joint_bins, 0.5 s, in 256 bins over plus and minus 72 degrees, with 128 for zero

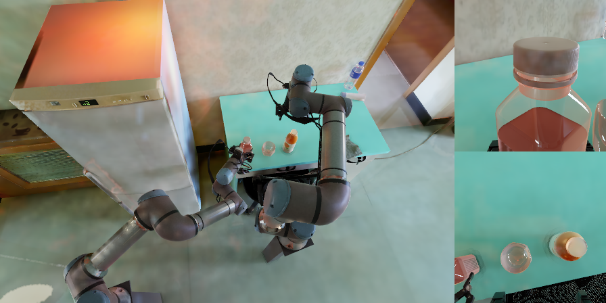R joints 58 -96 94 -92 -90 -187, 466 -578 363, 6 -3 -100, -41 -91 0, 62. L joints 18 -21 57 -190 -68 -190, 529 -406 81, 62 -67 -41, -74 -68 0, 68. Camera -138 -43 1331, 47 -17 -86, -35 -94 0

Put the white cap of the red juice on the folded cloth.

128 128 128 128 128 128 181 128 129 128 127 128 128 83
